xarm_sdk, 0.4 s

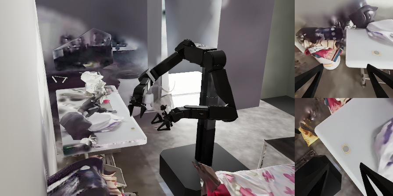R 515 99 85, 28 34 -90, 77 -63 1, 69. L 438 274 79, 93 1 -38, 1 -100 0, 99. Camera 972 1636 798, -31 -89 -34, -94 33 0
right.set_servo_cartesian([515.0, 98.8, 85.3, 179.4, -26.1, 51.0])
right.set_gripper_position(589)
left.set_servo_cartesian([438.2, 274.0, 78.8, -180.0, -67.7, 0.7])
left.set_gripper_position(841)

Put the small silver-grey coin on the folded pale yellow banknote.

finish()
